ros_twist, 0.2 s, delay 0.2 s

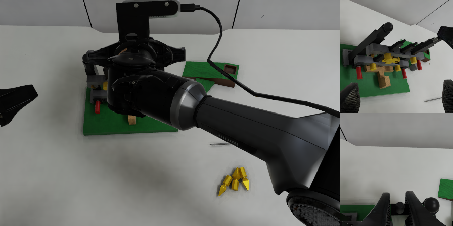R 404 48 224, 78 5 -62, 5 -100 -1, 12. L 274 237 250, 71 -55 -44, -16 -73 66, 68. Camera 11 -14 700, 47 0 -89, 1 -100 0

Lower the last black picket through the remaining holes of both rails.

right_twist: {linear: {x: 0.000, y: 0.000, z: -0.025}, angular: {x: 0.00, y: 0.00, z: 0.00}}
right_gripper: {position: 0.000}
left_twist: {linear: {x: 0.000, y: 0.000, z: 0.000}, angular: {x: 0.00, y: 0.00, z: 0.00}}
left_gripper: {position: 0.069}
